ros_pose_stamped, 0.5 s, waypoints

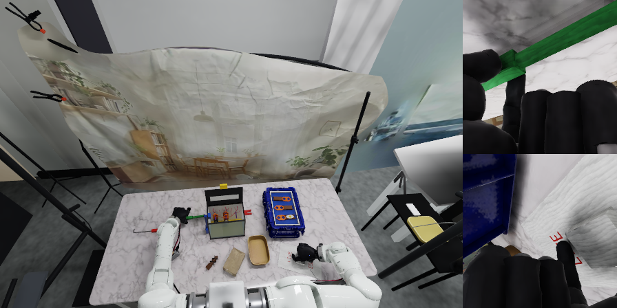R 298 -441 29, 18 -7 -98, -36 -93 0, 61, tips -36 -115 203, -23 -194 201, -30 -137 94, -13 -136 82, 2 -128 80. L 599 255 19, 2 -31 -95, 100 5 0, 16, tips -28 155 183, -18 167 177, -29 139 86, -18 136 76, 1 131 70. Camera -122 -17 1337, 70 -4 -71, -8 -100 -2
right_pose: {position: {x: 0.2976, y: -0.4408, z: 0.0291}, orientation: {x: 0.978, y: -0.185, z: 0.095, w: 0.018}}
right_gripper: {position: 0.0611}
right_thumb: {thumb_x: -0.0362, thumb_y: -0.1154, thumb_z: 0.2033}
right_index: {index_x: -0.0228, index_y: -0.1937, index_z: 0.2014}
right_middle: {middle_x: -0.0297, middle_y: -0.1372, middle_z: 0.0942}
right_ring: {ring_x: -0.0133, ring_y: -0.1363, ring_z: 0.0824}
right_little: {little_x: 0.0019, little_y: -0.1283, little_z: 0.0801}
left_pose: {position: {x: 0.5990, y: 0.2554, z: 0.0192}, orientation: {x: 0.682, y: 0.714, z: -0.109, w: 0.115}}
left_gripper: {position: 0.0164}
left_thumb: {thumb_x: -0.0282, thumb_y: 0.1546, thumb_z: 0.1825}
left_index: {index_x: -0.0181, index_y: 0.1667, index_z: 0.1771}
left_middle: {middle_x: -0.0290, middle_y: 0.1391, middle_z: 0.0857}
left_ring: {ring_x: -0.0180, ring_y: 0.1363, ring_z: 0.0759}
left_little: {little_x: 0.0009, little_y: 0.1306, little_z: 0.0697}

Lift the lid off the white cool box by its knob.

right_pose: {position: {x: 0.2978, y: -0.4412, z: 0.0291}, orientation: {x: 0.978, y: -0.185, z: 0.095, w: 0.018}}
right_gripper: {position: 0.0644}
right_thumb: {thumb_x: -0.0358, thumb_y: -0.1158, thumb_z: 0.2033}
right_index: {index_x: -0.0224, index_y: -0.1932, index_z: 0.2013}
left_pose: {position: {x: 0.5991, y: 0.2611, z: 0.0114}, orientation: {x: 0.681, y: 0.715, z: -0.109, w: 0.114}}
left_gripper: {position: 0.0317}
left_thumb: {thumb_x: -0.0327, thumb_y: 0.1497, thumb_z: 0.1852}
left_index: {index_x: -0.0224, index_y: 0.1742, index_z: 0.1815}
